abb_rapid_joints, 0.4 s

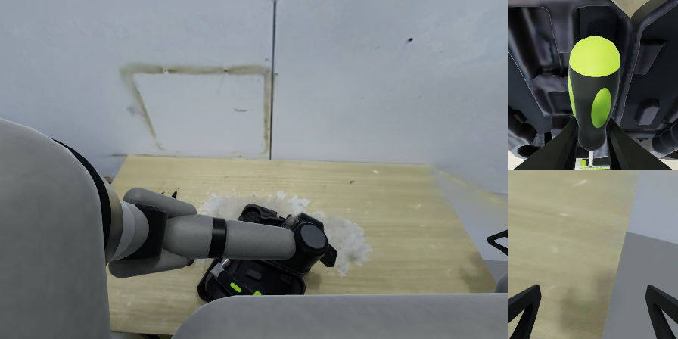R joints 39 50 53 -113 19 45 -53, 360 -536 147, 57 9 -82, 17 -99 1, 89. L joints -35 14 -89 -95 -59 63 -80, 375 -4 69, 11 24 -96, -91 41 0, 24. Torso joints 720. Base. Camera 65 59 699, 69 1 -72, 0 -100 -2
T_ROB_R: MoveAbsJ [39.0,50.1,53.4,-113.4,19.4,45.2,-53.0], vmax, fine, tool0;
T_ROB_R: g_MoveTo 89.1;
T_ROB_L: MoveAbsJ [-34.8,14.5,-89.3,-94.9,-58.6,63.0,-80.2], vmax, fine, tool0;
T_ROB_L: g_MoveTo 23.6;
Set_torso [720.0];
Set_base [0.0,0.0,0.0];

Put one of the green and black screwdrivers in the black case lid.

T_ROB_L: MoveAbsJ [-33.5,14.4,-89.2,-93.5,-58.6,62.5,-79.1], vmax, fine, tool0;
T_ROB_L: g_MoveTo 0.0;
Set_base [-0.1,0.2,0.0];
